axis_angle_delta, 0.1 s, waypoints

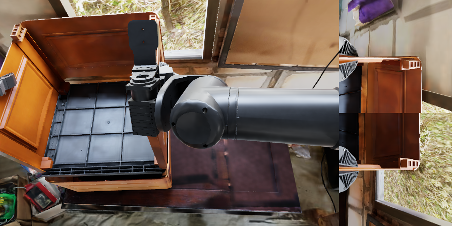R 515 75 518, 79 4 -62, 6 -100 0, 5. L 489 464 513, 77 5 -63, 6 -100 -1, 5. Camera 152 1 988, 45 8 -89, 4 -100 -6

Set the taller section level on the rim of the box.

right position: -0.1 0.3 0.1; rotation: 0.32 -0.69 0.65 0.6; gripper: 0.0
left position: 0.0 0.1 0.2; rotation: -0.73 -0.66 -0.18 1.1; gripper: 0.0
